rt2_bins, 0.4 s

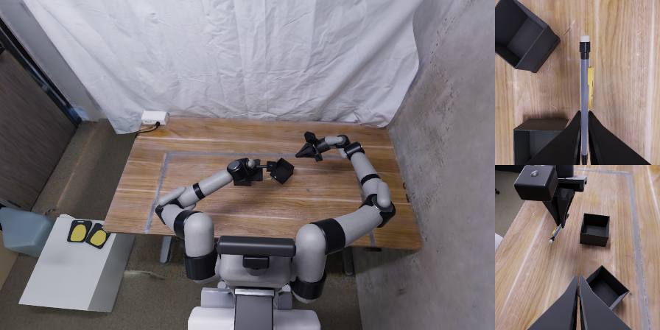R 486 -179 253, -13 84 -53, 99 15 0, 2. L 423 -17 150, 4 -40 -91, -100 1 -5, 6. Camera -160 8 1196, 53 3 -85, 4 -100 -1

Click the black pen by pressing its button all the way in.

0 127 134 123 128 128 128 248 147 101 140 88 131 144 253
